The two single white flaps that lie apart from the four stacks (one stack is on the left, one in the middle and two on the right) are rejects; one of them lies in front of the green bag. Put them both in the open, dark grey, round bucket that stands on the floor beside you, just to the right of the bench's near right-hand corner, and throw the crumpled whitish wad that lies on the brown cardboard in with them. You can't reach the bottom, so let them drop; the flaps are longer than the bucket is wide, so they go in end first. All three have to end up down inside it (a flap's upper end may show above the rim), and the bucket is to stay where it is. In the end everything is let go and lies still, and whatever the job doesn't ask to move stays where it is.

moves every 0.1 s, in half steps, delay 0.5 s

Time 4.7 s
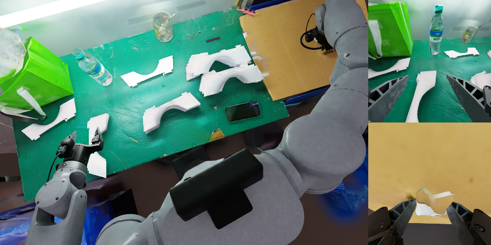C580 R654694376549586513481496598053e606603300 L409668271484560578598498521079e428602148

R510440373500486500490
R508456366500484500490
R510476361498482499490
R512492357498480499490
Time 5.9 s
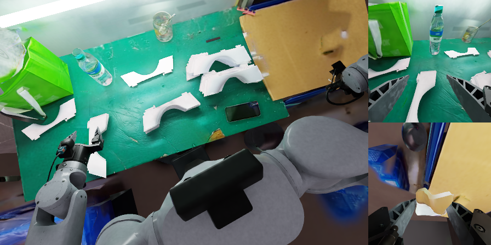C580 R652680317539587529447496585053e626570245 L409668271484560578598498521079e428602148

R485624449497476501490
R484628458497476501490
R480628473497478501490
R484580496498486499490
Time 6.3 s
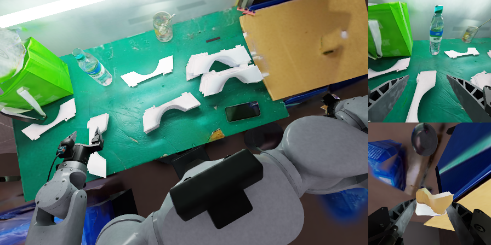C580 R652698296535587534433498574053e626572244 L409668271484560578598498521079e428602148

R483574511502486501490
R488556508502490501490
R486584503502490501490
R483614504502488501490
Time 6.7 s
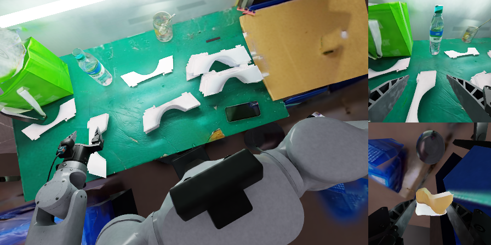C580 R651723284530588536423500564053e628586254 L409668271484560578598498521079e428602148

R481634495502492501490
R477634509506496502490
R480616507503498503490
R481598504
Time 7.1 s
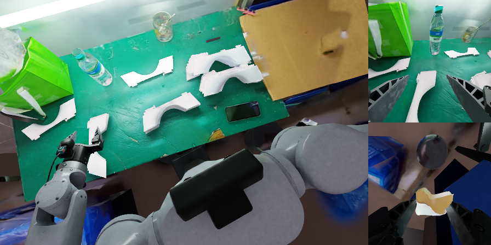C580 R650736285527588538417501556053e626603256 L409668271484560578598498521079e428602148

R487570506
R488552504
R490528505
R490512503
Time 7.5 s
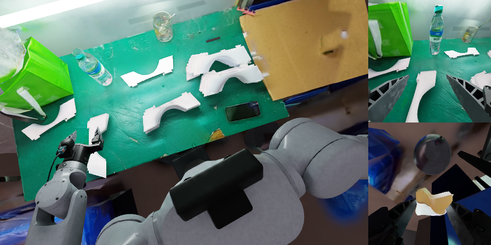C580 R648761282524589539413501550052e619625248 L409668271484560578598498521079e428602148

R493504502
R496502500
R496502500
R496502500
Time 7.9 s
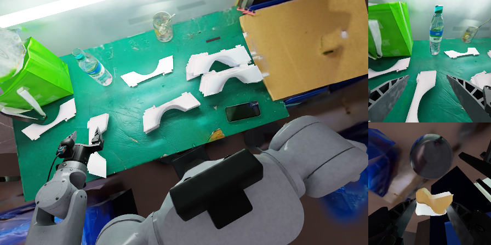C580 R647771283524589540414501551052e610639247 L409668271484560578598498521079e428602148

R496502500
R496502500
R496502500
R496502500
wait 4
R500500500500500500527
